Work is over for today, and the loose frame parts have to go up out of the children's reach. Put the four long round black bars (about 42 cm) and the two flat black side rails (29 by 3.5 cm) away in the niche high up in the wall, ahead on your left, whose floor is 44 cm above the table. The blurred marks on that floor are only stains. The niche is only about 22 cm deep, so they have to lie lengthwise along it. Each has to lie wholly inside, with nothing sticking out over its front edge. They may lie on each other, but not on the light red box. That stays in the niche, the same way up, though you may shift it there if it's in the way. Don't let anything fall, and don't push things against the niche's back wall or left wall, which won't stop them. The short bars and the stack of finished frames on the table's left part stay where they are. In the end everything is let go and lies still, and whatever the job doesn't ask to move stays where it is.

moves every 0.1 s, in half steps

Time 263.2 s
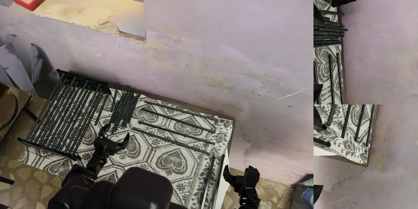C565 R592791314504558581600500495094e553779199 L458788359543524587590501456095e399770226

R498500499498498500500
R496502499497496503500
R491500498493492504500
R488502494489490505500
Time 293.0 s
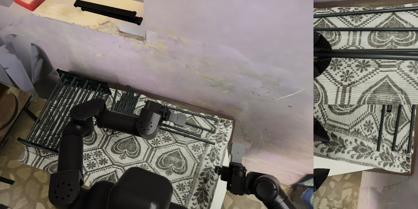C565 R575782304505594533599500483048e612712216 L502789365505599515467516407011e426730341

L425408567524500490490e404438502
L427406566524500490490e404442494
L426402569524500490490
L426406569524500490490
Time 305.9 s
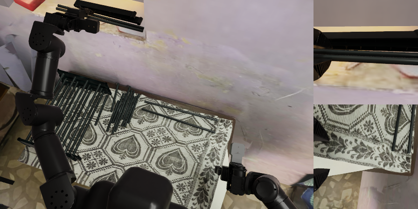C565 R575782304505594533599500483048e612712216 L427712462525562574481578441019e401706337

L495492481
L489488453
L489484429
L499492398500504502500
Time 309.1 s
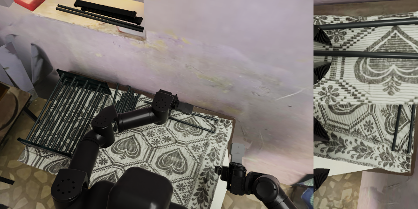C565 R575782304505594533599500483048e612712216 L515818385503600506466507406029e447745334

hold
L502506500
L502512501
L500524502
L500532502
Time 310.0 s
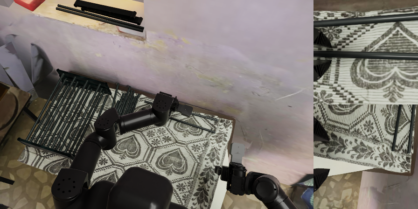C565 R575782304505594533599500483048e612712216 L516825386503600506466507406016e449747333

L500500500500500500479
L500500500500500500489
L500500500500500500489
L500500500500500500489
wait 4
L500490500
L500478500
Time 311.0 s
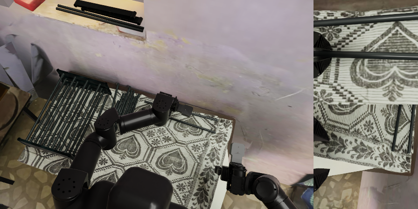C565 R575782304505594533599500483048e612712216 L516824385503600506466506406012e448747333

L497450503
L493428506
L479402517508502498490
L465386525512502497490
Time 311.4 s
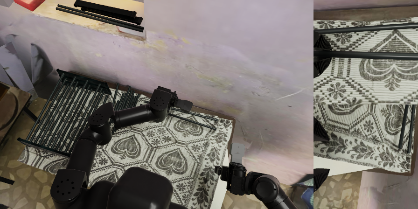C565 R575782304505594533599500483048e612712216 L513809386503600507466508406012e441741337

L440386535518500496490
L427394540521500493490
L413402543523500493490
L414402545522500491490
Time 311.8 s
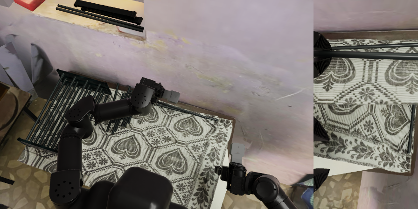C565 R575782304505594533599500483048e612712216 L497789394508597521467522408012e422734340

L413404543522500491490
L412402545525500492490e401456488
L412402543525500492490e405458481
L411402541523500493490
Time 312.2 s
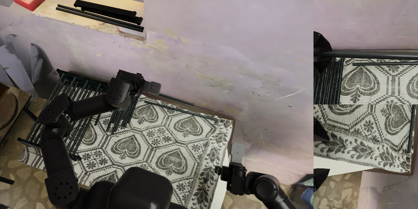C565 R575782304505594533599500483048e612712216 L479770403513592536469539413012e403727337

L411404541522498491490
L412404543524498490490
L410404544523500493490
L409404542523500493490
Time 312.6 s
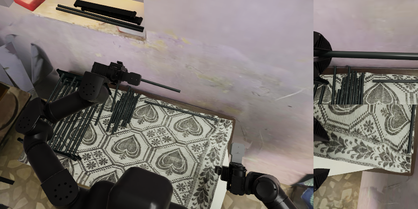C565 R575782304505594533599500483048e612712216 L461752412518585550471553421012e387722330

L410402544524498490490
L409402542522498491490
L407404542523498493490
L404402545523496493490
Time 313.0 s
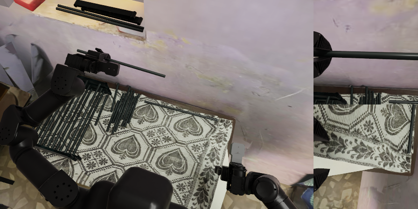C565 R575782304505594533599500483048e612712216 L443733420523574563475567430012e377718321

L404406547522496491490
L405404549522498491490
L410412556519498493490
L417416565517496494490e511496510
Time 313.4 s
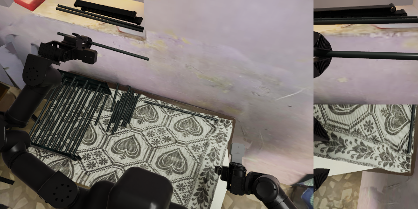C565 R575782304505594533599500483048e612712216 L425715431526563573479578441012e374714318

L432430580513496495490e535498537
L447444590507498494490
L474468599
L487482604498496499490
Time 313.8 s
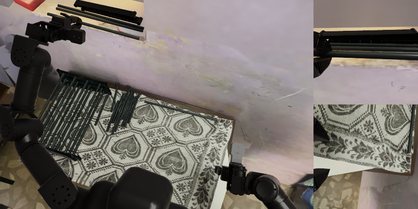C565 R575782304505594533599500483048e612712216 L418706450527559576480581444012e385711328

L505512583494498501490
L507526558494498499490
L499530533496498501514
L497526515498498500509
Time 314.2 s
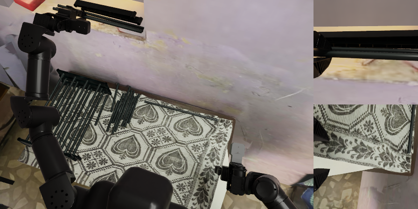C565 R575782304505594533599500483048e612712216 L419711460526561574480579442015e399705336

L495512505500498500507
L498508500
L498500500
hold
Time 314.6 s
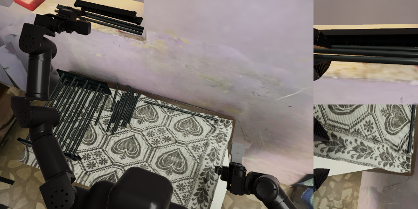C565 R575782304505594533599500483048e612712216 L419712460526562574481579441019e399706336

hold
hold
hold
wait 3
L495498489
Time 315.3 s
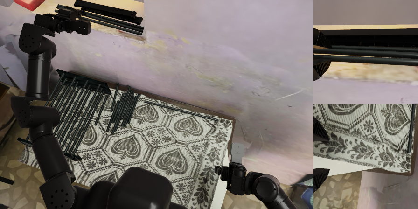C565 R575782304505594533599500483048e612712216 L419712460526562575481579442019e398706335

L493494479
L489490451
L490486430
L505496400499504502500
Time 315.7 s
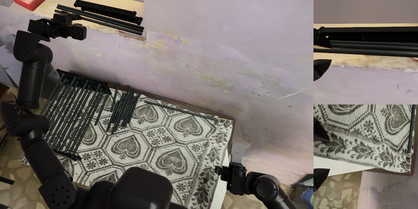C565 R575782304505594533599500483048e612712216 L417709449525562574481579441019e386711329

L523510380499506502500
L548540382495506503500
L567562392489506505500
L588586418483504508500
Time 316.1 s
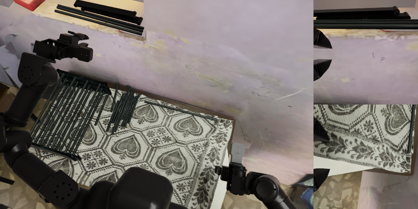C565 R575782304505594533599500483048e612712216 L426717428526566571479575438019e373716318

L591596442481502508500
L599606458481502507500
L599606467481500507500e542542538
L599608467479500507500e553546543
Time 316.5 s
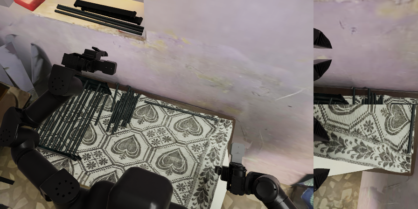C565 R575782304505594533599500483048e612712216 L445737420522576562476565428019e379722323

L601608466479502507500
L596604469481500507505
L597606467481500507505
L597606467479500507505
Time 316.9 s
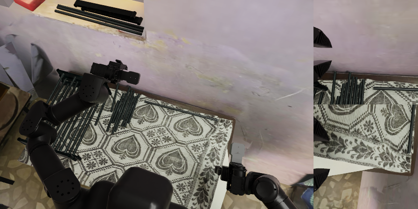C565 R575782304505594533599500483048e612712216 L465757414518584551473554420023e392730331

L593606468479498507500
L592604470479498507500
L592606470479500507500
L590606471481498507500
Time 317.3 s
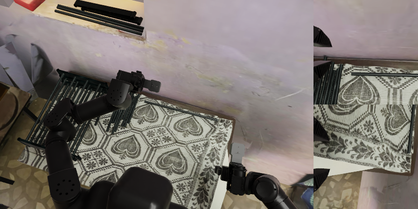C565 R575782304505594533599500483048e612712216 L484777408514591539472542414025e410736337

L589606469481498507500
L589606469479498509500
L588606471479496509500
L586604472481496507500
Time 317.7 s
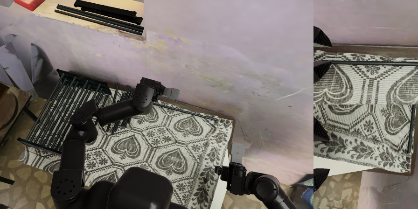C565 R575782304505594533599500483048e612712216 L503798403509596527471529409025e431742338

L582604473481498507500
L561594482487498505500
L543582490491498504500
L521560495492498502500
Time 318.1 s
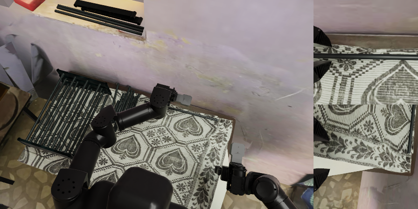C565 R575782304505594533599500483048e612712216 L516814400507598520471521407025e448745334

L511540495
L502518500
L501508496
hold
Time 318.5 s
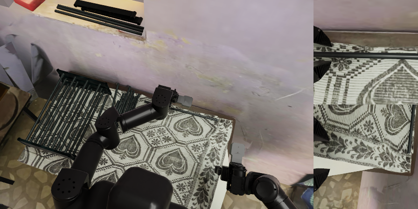C565 R575782304505594533599500483048e612712216 L517818400506598519471520406025e452746332

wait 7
L500508500
L500514502
L501526504
L501534504
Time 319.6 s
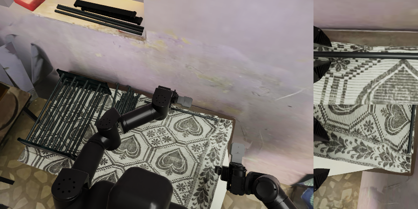C565 R575782304505594533599500483048e612712216 L517822400507598519471520406025e453747332

L500530502
L500520502
L502508501500498500474
L500504500500498502474
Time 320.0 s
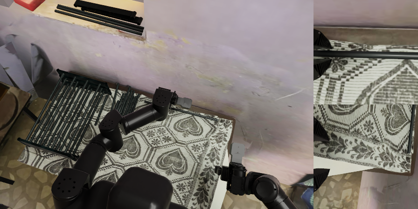C565 R575782304505594533599500483048e612712216 L517825400506598518472519406015e455747331

L500500500500500500482
L499500502500500500488
L499500502500500500488
L500500500500500500488
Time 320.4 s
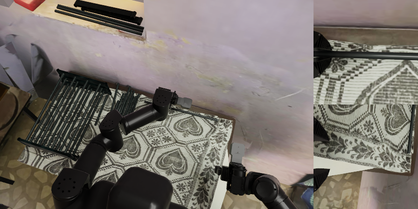C565 R575782304505594533599500483048e612712216 L517825400506598518472519406012e455747331

hold
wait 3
L500490498
L499478496
L497448495
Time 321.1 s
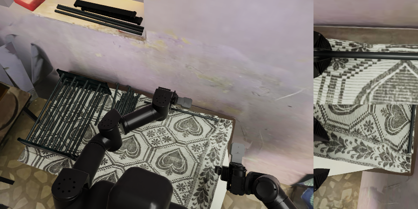C565 R575782304505594533599500483048e612712216 L516822399506598517473518406012e453747332

L495424495
L482396502508502498490
L468380503512502497490
L442378518518502496490
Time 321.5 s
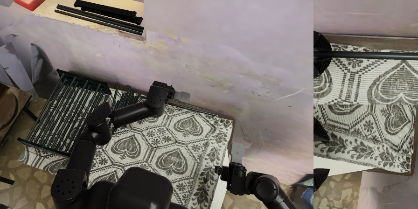C565 R575782304505594533599500483048e612712216 L510802399507597522473523407012e440742337

L428386525521504493490
L411396533523502493490
L410398536523502493490
L410400536523502493490
